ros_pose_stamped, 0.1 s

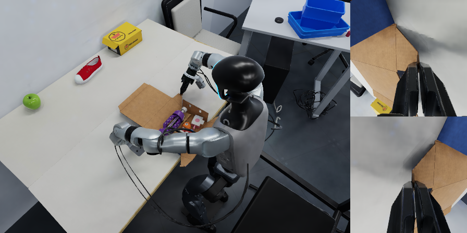R 344 -147 43, 4 57 -82, -33 78 52, 2. L 327 183 43, 8 -57 -82, 26 81 -53, 2. Camera -145 516 958, 37 -46 -81, -78 -63 0
right_pose: {position: {x: 0.3435, y: -0.1466, z: 0.0432}, orientation: {x: -0.154, y: 0.942, z: 0.290, w: 0.071}}
right_gripper: {position: 0.0024}
left_pose: {position: {x: 0.3270, y: 0.1831, z: 0.0432}, orientation: {x: 0.112, y: 0.948, z: -0.290, w: 0.074}}
left_gripper: {position: 0.0024}

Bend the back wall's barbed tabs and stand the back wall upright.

right_pose: {position: {x: 0.3372, y: -0.1446, z: 0.0453}, orientation: {x: -0.164, y: 0.938, z: 0.286, w: 0.106}}
right_gripper: {position: 0.0000}
left_pose: {position: {x: 0.3216, y: 0.1819, z: 0.0449}, orientation: {x: 0.124, y: 0.944, z: -0.282, w: 0.115}}
left_gripper: {position: 0.0000}
